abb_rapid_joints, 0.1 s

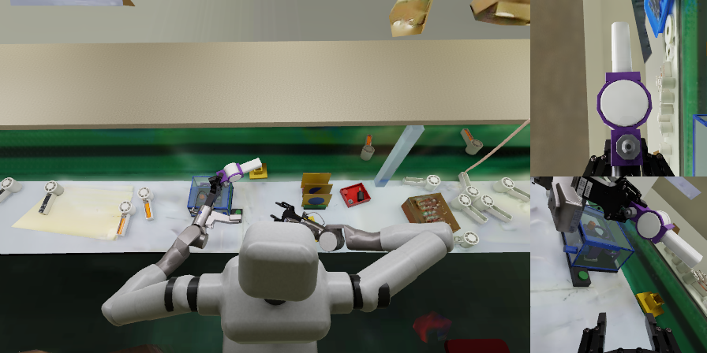R joints 79 61 -128 -126 28 0 -29, 361 -25 149, 60 74 -30, 75 -39 53, 47. L joints 5 54 32 -111 47 18 20, 487 196 200, 94 -34 9, 10 0 -99, 30. Camera -139 25 1234, 52 -1 -85, -1 -100 0
T_ROB_R: MoveAbsJ [79.5,60.8,-128.1,-126.4,28.4,0.4,-29.4], vmax, fine, tool0;
T_ROB_R: g_MoveTo 46.9;
T_ROB_L: MoveAbsJ [4.6,53.6,32.1,-110.8,47.1,17.9,20.1], vmax, fine, tool0;
T_ROB_L: g_MoveTo 29.9;

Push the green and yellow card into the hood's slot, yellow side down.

T_ROB_R: g_MoveTo 47.2;
T_ROB_L: MoveAbsJ [-1.6,54.1,35.6,-113.3,54.4,21.3,8.2], vmax, fine, tool0;
T_ROB_L: g_MoveTo 0.0;
